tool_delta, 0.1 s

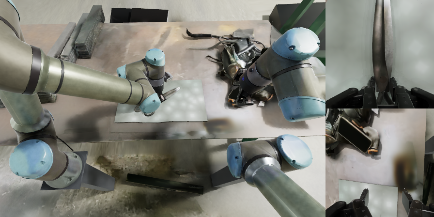R 290 514 373, 0 97 26, 2 26 -97, 60. L -33 721 486, 0 100 1, 60 1 -80, 27. Camera 745, 0 86 52, 100 0 0

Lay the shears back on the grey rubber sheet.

R500500500500500500499 L500500502500500500479
